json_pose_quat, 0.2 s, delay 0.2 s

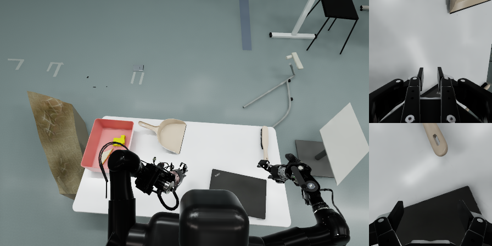R 382 -368 108, 31 27 -91, -54 -74 -40, 83. L 344 50 95, 44 -34 -83, 79 -29 54, 26. Camera -16 47 1278, 49 2 -87, 7 -100 2
{"right": {"position": [0.382, -0.368, 0.108], "rotation": [0.183, -0.927, 0.309, -0.104], "gripper": 0.083}, "left": {"position": [0.344, 0.050, 0.095], "rotation": [0.278, 0.798, 0.526, 0.095], "gripper": 0.026}}

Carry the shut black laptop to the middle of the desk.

{"right": {"position": [0.342, -0.378, 0.079], "rotation": [0.138, -0.943, 0.296, -0.065], "gripper": 0.082}, "left": {"position": [0.334, -0.013, 0.079], "rotation": [0.274, 0.873, 0.395, 0.081]}}
